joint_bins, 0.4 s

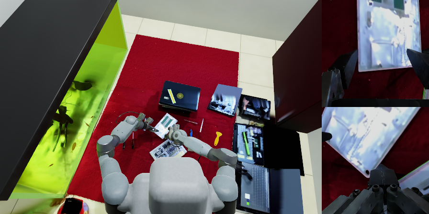R joints -27 67 -47 67 104 -23 32, 461 -8 16, 25 32 -91, 0 -94 -33, 0. L joints 15 -67 58 -38 -68 25 36, 524 74 32, 9 -60 -80, -57 -68 45, 65. Camera 1 50 1538, 44 -1 -90, 0 -100 1

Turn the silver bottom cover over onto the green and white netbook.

118 125 129 131 124 142 102 0 120 129 144 132 152 108 148 160
